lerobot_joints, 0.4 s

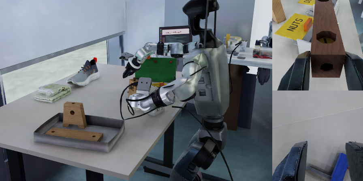R joints -83 -29 52 50 99 43 -45, 452 -125 83, 61 -11 -79, -14 -99 4, 36. L joints 13 76 -6 2 -56 -28 -73, 172 174 93, 15 -93 -33, -99 -16 1, 28. Camera -339 1240 549, 45 -83 -33, -88 -47 0
{"right_j1.pos": -83.3, "right_j2.pos": -28.9, "right_j3.pos": 51.9, "right_j4.pos": 50.2, "right_j5.pos": 98.9, "right_j6.pos": 43.0, "right_j7.pos": -44.6, "right_grip.pos": 42, "left_j1.pos": 13.3, "left_j2.pos": 76.4, "left_j3.pos": -5.9, "left_j4.pos": 1.8, "left_j5.pos": -55.7, "left_j6.pos": -27.6, "left_j7.pos": -72.8, "left_grip.pos": 32}

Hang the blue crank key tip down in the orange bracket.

{"right_j1.pos": -69.2, "right_j2.pos": -25.2, "right_j3.pos": 32.0, "right_j4.pos": 32.8, "right_j5.pos": 97.7, "right_j6.pos": 36.5, "right_j7.pos": -72.6, "right_grip.pos": 41, "left_j1.pos": 13.3, "left_j2.pos": 76.4, "left_j3.pos": -5.9, "left_j4.pos": 1.8, "left_j5.pos": -55.7, "left_j6.pos": -27.6, "left_j7.pos": -72.8, "left_grip.pos": 0}
